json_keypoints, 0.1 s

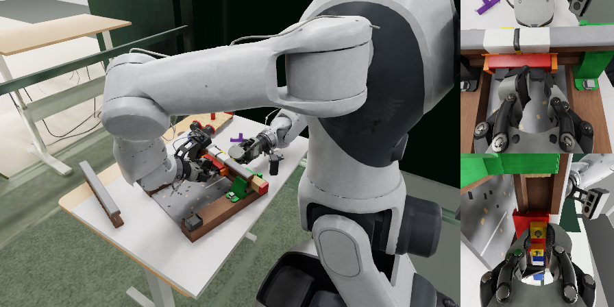R 306 7 94, 25 97 -2, 1 2 100, 22. L 328 96 93, -21 -83 -52, -97 26 -2, 20. Camera -114 660 698, 44 -67 -60, -83 -55 0
{"right": {"points": [275.5, -109.4, 96.6, 305.7, 6.2, 72.8, 306.1, 7.1, 114.4]}, "left": {"points": [353.5, 195.3, 155.5, 308.6, 100.9, 93.1, 347.1, 90.6, 93.8]}}

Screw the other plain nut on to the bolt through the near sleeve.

{"right": {"points": [273.1, -110.3, 93.3, 304.1, 5.3, 79.7, 304.3, 5.8, 99.6]}, "left": {"points": [353.3, 195.1, 155.4, 318.0, 98.1, 93.4, 337.3, 93.0, 93.7]}}
